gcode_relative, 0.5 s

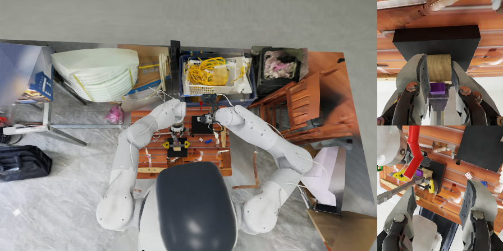R 445 -63 279, 25 45 -86, 26 -88 -39, 55. L 404 77 71, -33 -1 -94, 3 -100 0, 26. Camera 73 3 1325, 30 1 -95, 4 -100 0

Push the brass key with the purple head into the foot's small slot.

T1 G91 G1 X0.0 Y0.0 Z0.0 A0.0 B0.0 C0.0 S55.4
T2 G91 G1 X-9.9 Y-0.3 Z-0.1 A0.2 B-0.1 C0.0 S2.6
